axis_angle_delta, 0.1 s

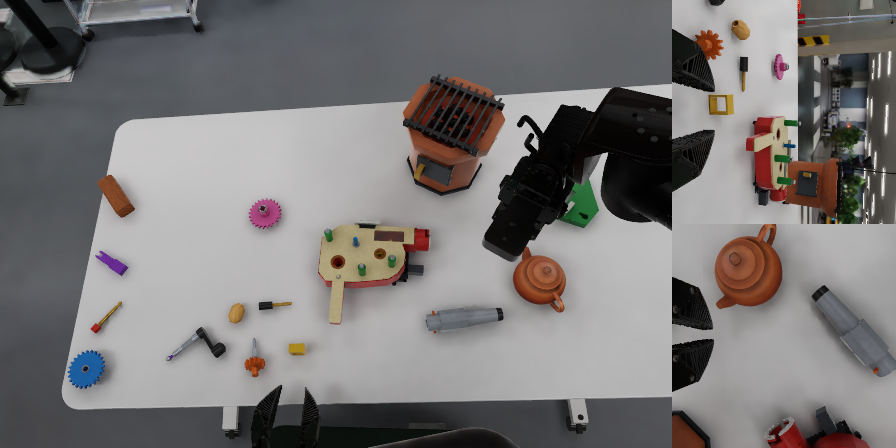R 494 -213 91, 3 -1 -100, 55 84 1, 10. L 242 139 45, 98 -9 -20, -9 -100 2, 38. Camera 155 -3 854, 42 9 -90, 3 -100 -9

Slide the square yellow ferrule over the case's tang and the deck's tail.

right rotation: 0.68 -0.68 0.27 0.1; gripper: 1.0
left position: 0.4 -0.1 -0.5; rotation: 0.06 0.48 0.87 3.4; gripper: 3.8
